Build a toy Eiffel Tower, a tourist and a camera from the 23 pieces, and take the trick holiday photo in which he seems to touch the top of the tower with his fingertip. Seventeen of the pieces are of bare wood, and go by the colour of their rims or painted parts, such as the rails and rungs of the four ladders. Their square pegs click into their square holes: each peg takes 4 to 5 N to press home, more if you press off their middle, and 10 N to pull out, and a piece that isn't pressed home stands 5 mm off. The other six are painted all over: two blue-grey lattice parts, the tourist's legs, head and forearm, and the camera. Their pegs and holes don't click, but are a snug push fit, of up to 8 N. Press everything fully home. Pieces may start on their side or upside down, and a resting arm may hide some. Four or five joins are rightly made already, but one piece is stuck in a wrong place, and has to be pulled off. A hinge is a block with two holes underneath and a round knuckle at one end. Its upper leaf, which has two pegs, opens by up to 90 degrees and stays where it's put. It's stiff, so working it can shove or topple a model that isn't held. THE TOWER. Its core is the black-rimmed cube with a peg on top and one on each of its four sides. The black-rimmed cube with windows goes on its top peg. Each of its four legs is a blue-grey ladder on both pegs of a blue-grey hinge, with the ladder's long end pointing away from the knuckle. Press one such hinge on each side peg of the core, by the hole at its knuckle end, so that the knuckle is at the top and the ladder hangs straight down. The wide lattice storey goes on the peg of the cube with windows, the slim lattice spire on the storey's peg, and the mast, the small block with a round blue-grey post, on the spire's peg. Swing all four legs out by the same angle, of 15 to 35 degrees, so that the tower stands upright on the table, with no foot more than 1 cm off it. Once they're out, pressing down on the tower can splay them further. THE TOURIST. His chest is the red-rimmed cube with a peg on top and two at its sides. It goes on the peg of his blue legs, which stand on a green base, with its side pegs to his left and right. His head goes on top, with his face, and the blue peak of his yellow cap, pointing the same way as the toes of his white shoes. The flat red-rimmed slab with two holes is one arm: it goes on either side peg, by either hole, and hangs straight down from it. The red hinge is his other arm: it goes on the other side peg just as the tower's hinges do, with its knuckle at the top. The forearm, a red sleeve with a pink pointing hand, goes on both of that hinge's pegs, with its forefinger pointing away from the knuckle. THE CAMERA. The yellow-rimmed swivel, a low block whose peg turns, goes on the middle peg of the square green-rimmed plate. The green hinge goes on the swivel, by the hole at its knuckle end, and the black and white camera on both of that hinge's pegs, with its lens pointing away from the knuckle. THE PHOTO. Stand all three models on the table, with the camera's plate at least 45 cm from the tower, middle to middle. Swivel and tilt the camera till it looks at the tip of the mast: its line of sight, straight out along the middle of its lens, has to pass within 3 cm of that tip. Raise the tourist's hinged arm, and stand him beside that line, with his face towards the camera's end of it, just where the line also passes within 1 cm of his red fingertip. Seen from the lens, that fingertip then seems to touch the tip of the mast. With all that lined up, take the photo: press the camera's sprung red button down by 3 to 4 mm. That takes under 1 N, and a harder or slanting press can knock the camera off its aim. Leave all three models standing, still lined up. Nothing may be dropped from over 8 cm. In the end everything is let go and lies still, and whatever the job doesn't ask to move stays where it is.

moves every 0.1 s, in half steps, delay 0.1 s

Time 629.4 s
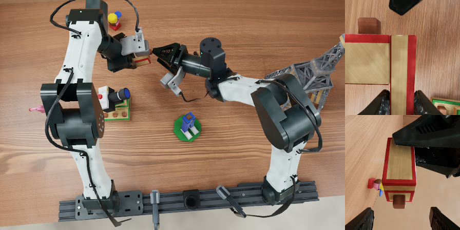C572 R485687358408517536481402497053 L468693353543590507515500401015

L504492502
L502492503
L502492503
L502492503
L502492503
L502492503
L501494502
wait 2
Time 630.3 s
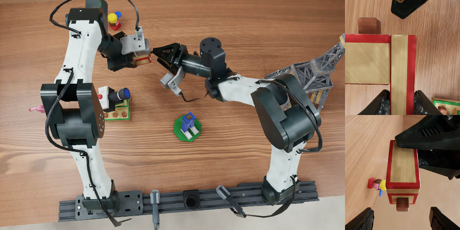C572 R485687358408517536481402497053 L468692353544590507515501401015

hold
R487502506
R475504510
R467508513
R469510514
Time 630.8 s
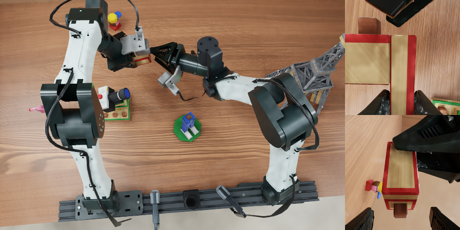C572 R481687358407516534481402496053 L468692353544590507515501401015

R480508514
R486508515499506498500
R489508515498506497500
R489510515498506497500
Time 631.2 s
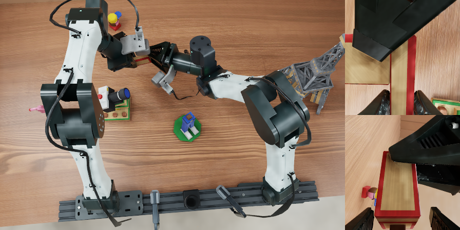C572 R477687359407516533482402495053 L468692353544590507515500401015

R487508514499506498500
R489508512499506498500
R489510512499506498500
R495506513499506498500
